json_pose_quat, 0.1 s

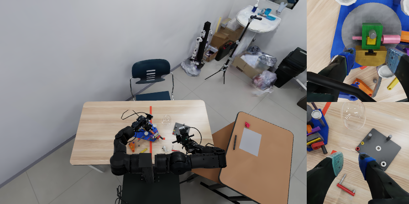R 262 -215 208, 73 25 -64, 32 -95 0, 20. L 363 37 85, 12 -9 -99, -59 -81 0, 42. Camera -172 -30 1359, 53 0 -85, -1 -100 -1
{"right": {"position": [0.262, -0.215, 0.208], "rotation": [0.070, -0.892, -0.149, -0.420], "gripper": 0.020}, "left": {"position": [0.363, 0.037, 0.085], "rotation": [0.023, 0.948, -0.310, 0.069], "gripper": 0.042}}

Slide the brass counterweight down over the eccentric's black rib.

{"right": {"position": [0.262, -0.216, 0.208], "rotation": [0.069, -0.893, -0.149, -0.420], "gripper": 0.021}, "left": {"position": [0.363, 0.036, 0.079], "rotation": [0.024, 0.947, -0.314, 0.070], "gripper": 0.000}}
